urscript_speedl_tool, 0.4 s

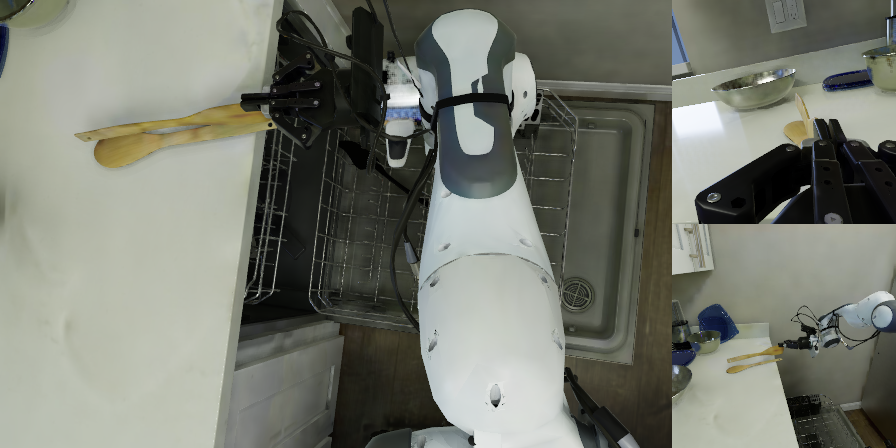R -312 765 231, -100 -6 -2, -3 20 98, 5. Camera 856, -25 96 9, 97 25 0

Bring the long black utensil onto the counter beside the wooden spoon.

speedl(in_tool([-0.005, 0.018, 0.000, -0.01, -0.01, 0.71]), a=5)
rq_move(255)
